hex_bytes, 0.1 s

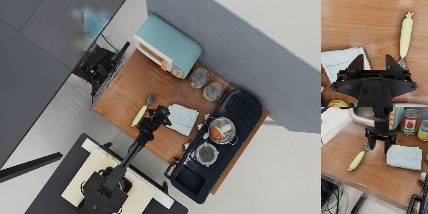R -7 854 8, -1 100 -1, -84 0 54, 43. Camera 920, 0 100 6, 100 0 0

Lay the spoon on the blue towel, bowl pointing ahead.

8418AD83480080A7F53A4
